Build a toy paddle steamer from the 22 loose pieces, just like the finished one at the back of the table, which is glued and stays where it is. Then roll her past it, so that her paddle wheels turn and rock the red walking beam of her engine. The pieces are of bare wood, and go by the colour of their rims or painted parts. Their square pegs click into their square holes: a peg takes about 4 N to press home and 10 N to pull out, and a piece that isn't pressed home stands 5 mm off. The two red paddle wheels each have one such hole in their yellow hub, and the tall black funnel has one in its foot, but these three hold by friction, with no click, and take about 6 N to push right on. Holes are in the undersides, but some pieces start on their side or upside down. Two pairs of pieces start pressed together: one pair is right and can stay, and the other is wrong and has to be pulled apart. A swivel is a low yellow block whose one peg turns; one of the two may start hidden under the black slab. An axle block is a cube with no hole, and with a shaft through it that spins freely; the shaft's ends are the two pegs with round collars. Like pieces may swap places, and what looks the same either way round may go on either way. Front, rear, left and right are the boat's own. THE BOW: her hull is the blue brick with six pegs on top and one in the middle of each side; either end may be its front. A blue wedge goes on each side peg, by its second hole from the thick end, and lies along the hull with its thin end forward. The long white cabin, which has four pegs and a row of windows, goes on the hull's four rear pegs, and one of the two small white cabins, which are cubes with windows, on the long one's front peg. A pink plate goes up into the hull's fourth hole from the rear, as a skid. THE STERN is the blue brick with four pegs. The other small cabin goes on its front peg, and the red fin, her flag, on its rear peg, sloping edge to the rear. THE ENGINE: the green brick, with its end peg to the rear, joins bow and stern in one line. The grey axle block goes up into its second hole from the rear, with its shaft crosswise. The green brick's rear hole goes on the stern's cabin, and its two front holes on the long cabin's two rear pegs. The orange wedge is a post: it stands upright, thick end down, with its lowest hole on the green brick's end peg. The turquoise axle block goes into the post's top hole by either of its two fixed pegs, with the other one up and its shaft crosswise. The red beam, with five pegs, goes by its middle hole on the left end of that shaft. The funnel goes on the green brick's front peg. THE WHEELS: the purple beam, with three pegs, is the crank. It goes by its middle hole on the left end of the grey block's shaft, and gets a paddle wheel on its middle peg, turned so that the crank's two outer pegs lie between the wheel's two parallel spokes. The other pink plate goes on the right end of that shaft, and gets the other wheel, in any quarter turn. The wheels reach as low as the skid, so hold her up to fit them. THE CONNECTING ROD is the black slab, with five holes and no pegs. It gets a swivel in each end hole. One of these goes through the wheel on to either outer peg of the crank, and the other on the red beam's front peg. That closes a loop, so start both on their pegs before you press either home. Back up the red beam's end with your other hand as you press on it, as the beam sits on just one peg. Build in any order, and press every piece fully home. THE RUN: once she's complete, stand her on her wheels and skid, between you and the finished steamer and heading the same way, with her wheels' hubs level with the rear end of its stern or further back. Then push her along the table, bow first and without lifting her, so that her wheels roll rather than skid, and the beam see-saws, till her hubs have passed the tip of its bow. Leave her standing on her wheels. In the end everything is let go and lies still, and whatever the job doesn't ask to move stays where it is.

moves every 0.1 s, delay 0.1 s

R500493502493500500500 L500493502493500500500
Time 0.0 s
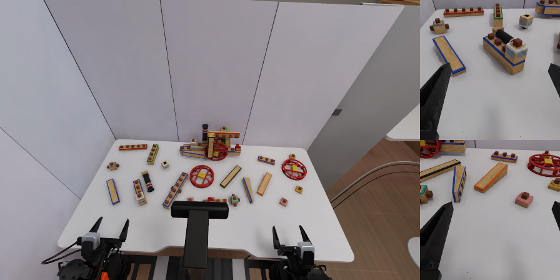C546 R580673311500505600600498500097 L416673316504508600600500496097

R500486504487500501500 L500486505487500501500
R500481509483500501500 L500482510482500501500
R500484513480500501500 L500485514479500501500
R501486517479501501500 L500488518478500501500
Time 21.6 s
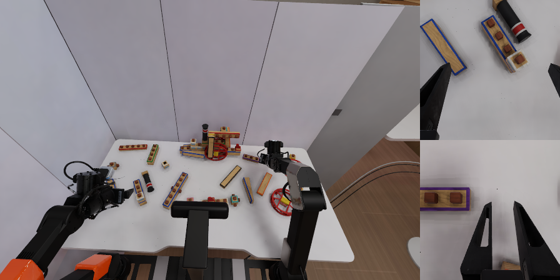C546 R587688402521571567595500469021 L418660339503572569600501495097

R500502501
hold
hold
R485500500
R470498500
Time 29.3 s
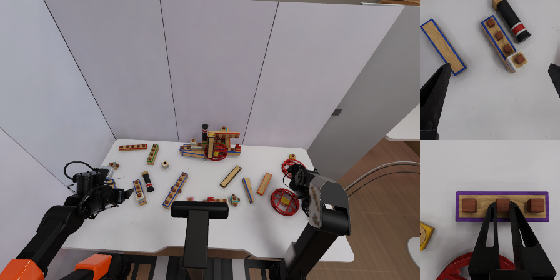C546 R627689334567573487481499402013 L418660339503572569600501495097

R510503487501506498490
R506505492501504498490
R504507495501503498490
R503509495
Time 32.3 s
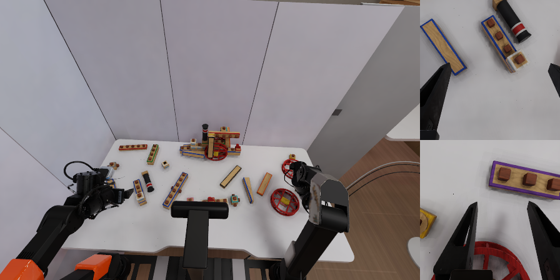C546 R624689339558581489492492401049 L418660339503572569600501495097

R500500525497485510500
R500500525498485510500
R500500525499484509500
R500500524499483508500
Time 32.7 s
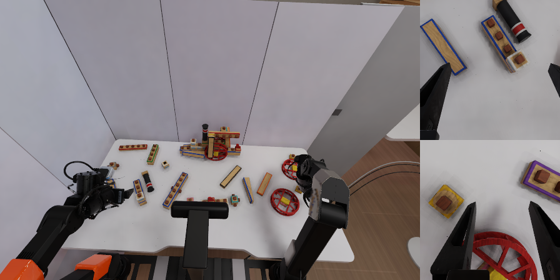C546 R624688349548588499517489402051 L418660339503572569600501495097

R500500524500483507500
R500500524501483506500
R501500524501483505500
R501500525502482505500
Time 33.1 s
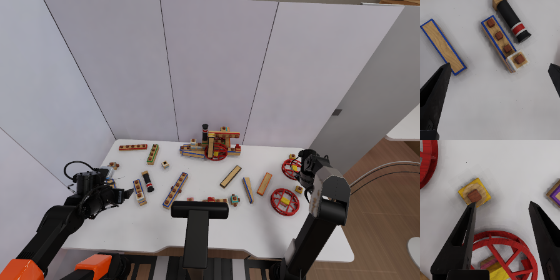C546 R624688359538592510545492411051 L418660339503572569600501495097

R501500525503482504500
R501500524503482503500
R500500524503482503500
R500500524503482502500
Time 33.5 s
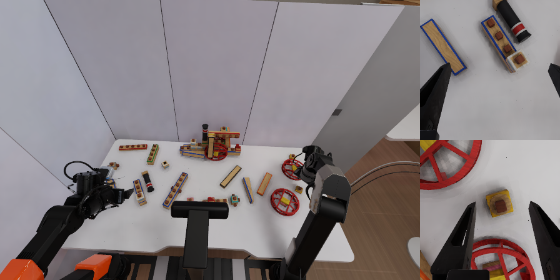C546 R623687368529593523568497426051 L418660339503572569600501495097

R501501523504482501500
R501501523504482501500
R501500523504483500500
R501500524505483499500
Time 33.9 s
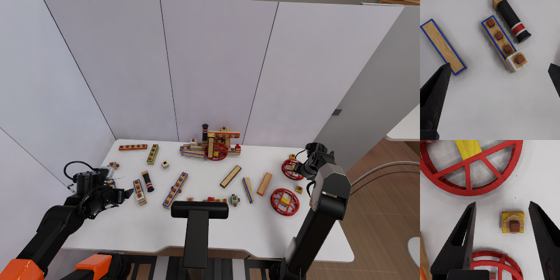C546 R624686377521592534584501446051 L418660339503572569600501495097

R500501522505483499500
R501502518504486499500
R501502515503489499500
R501504512503492500500
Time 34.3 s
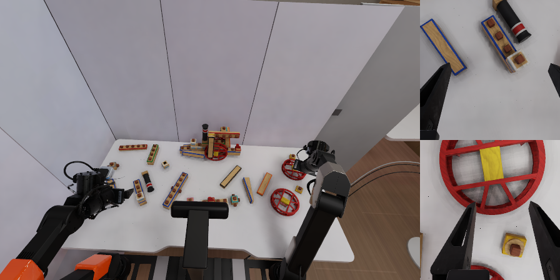C546 R623686384515589543594501465051 L418660339503572569600501495097

R501505510502494500500
R501506508501496499500
R500506508501496499500
R500505508502495500500
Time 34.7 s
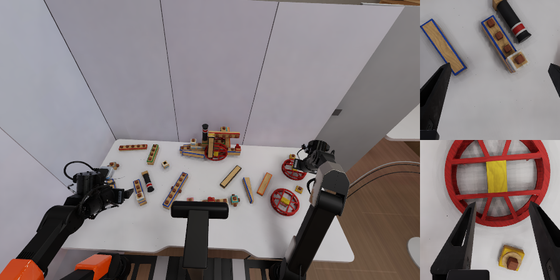C546 R624687387513588546596501471051 L418660339503572569600501495097

R499505508502495500500
R500504505501497500500
R500503502
R500502501
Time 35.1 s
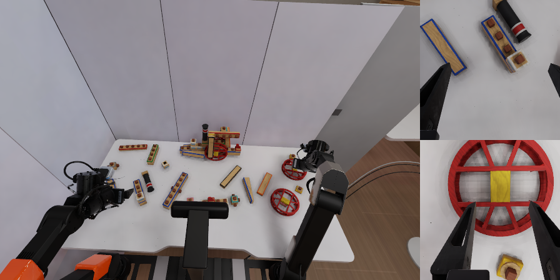C546 R624688389511587548597501476051 L418660339503572569600501495097

hold
hold
hold
hold
hold
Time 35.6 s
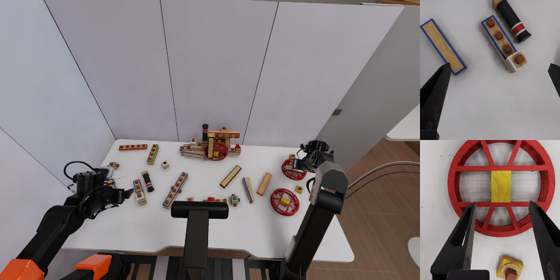C546 R624688389511587548597501476051 L418660339503572569600501495097

hold
R500508505
R501514509
R500518509
R500517507
R500514506
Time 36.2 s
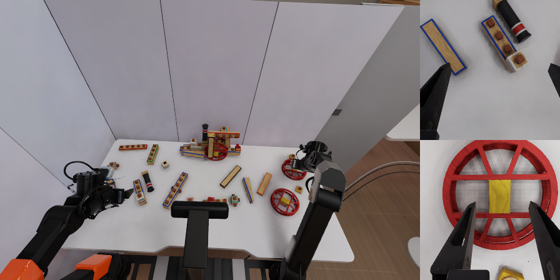C546 R625692392511587549597501476051 L418660339503572569600501495097

R499509504
R499508503
R499507504
R499508504
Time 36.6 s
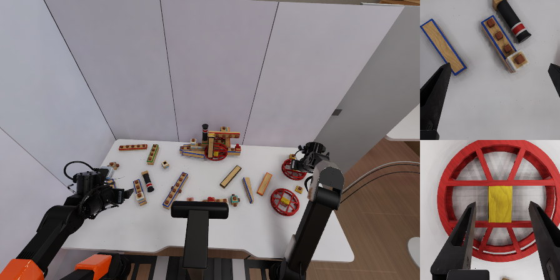C546 R625695394511587549597501476051 L418660339503572569600501495097

R499506503
R499506503
R499506503
R499504502499500500460
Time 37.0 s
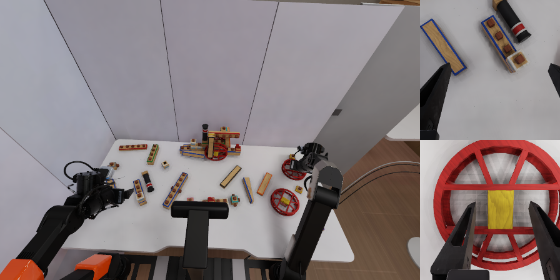C546 R626697394511587548597501477051 L418660339503572569600501495097

R499502501499500500460
R499501501499500500462
R498501500500500500477
R498501500500500500477
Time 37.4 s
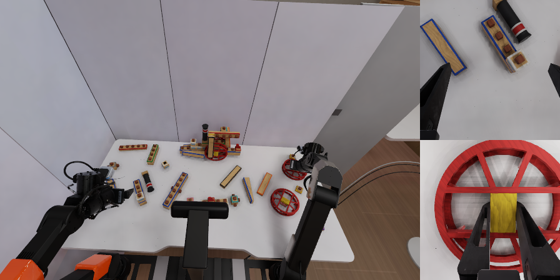C546 R626698395510587548597501477024 L418660339503572569600501495097

R498500500500500500477
hold
hold
hold
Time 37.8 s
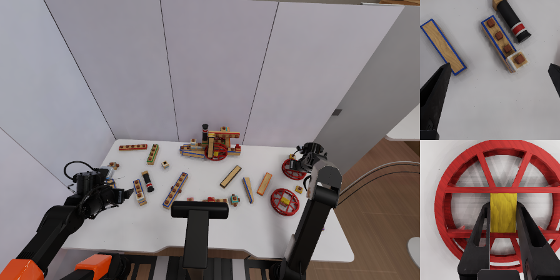C546 R625698395510587548597501477024 L418660339503572569600501495097

hold
R501488498500501500490
R501476497499502500490
R502472487498509501490
R504469481499516502490
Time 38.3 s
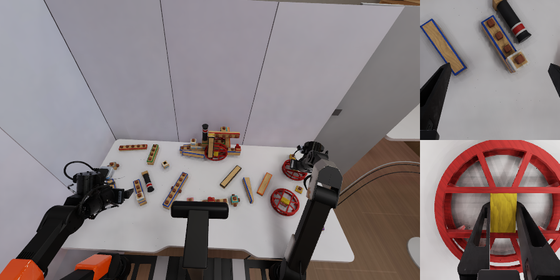C546 R625694393512589544596502471024 L418660339503572569600501495097

R503475474498518503490
R504479473498518502490
R504483472498519501490
R504486471498519501490
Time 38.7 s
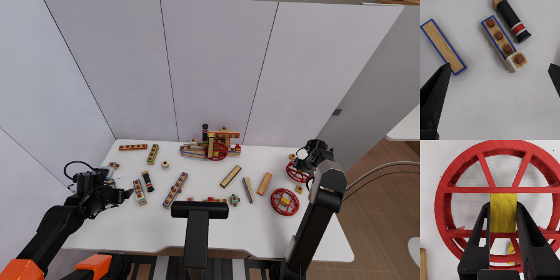C546 R626688384518591537586504450024 L418660339503572569600501495097

R503487471499519501490
R504488470499519501490
R504489470499519500490
R504490470499519500490
